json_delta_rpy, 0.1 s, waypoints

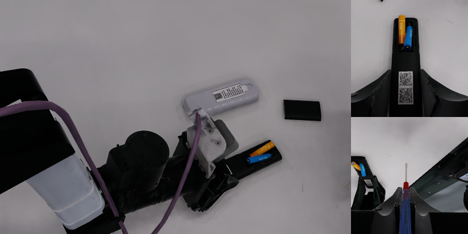R 166 -272 125, -7 11 -99, -89 -45 1, 13. L 202 -78 18, 41 -87 -28, -90 -43 0, 40. Camera -124 7 696, 53 -1 -85, -2 -100 0

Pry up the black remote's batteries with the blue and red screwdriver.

{"right": {"position": {"x": 0.3, "y": 0.0, "z": -0.1}, "rotation": {"roll": 0.3, "pitch": -0.1, "yaw": -0.2}, "grip": 0.00}, "left": {"position": {"x": -2.0, "y": -0.1, "z": 6.0}, "rotation": {"roll": 0.4, "pitch": 0.1, "yaw": 0.2}, "grip": 0.76}}
